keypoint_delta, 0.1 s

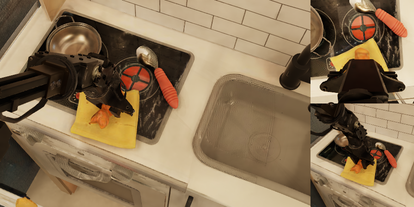R -74 567 278, 10 98 18, 87 0 -49, 28. Camera 666, 0 90 44, 100 0 0

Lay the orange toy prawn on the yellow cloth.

R500500500487500507513500493
